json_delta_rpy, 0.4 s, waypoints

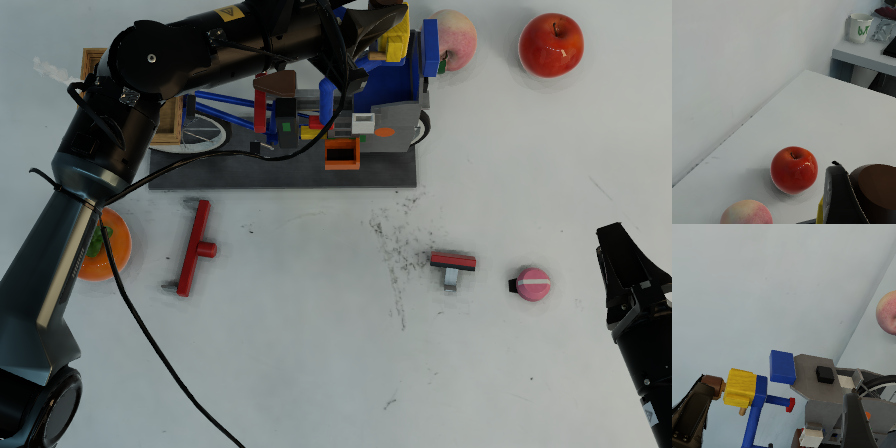R 331 -248 244, 96 24 -14, -7 -29 -95, 32. L 521 -38 330, 49 -83 -28, -86 -51 2, 30. Camera 96 -8 934, 34 1 -94, 2 -100 0

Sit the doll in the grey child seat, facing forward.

{"right": {"position": {"x": 0.0, "y": 0.1, "z": 0.0}, "rotation": {"roll": 0.0, "pitch": 0.0, "yaw": 0.1}, "grip": 0.31}, "left": {"position": {"x": 8.5, "y": -4.9, "z": -39.6}, "rotation": {"roll": -0.1, "pitch": -1.5, "yaw": 1.1}, "grip": 0.17}}
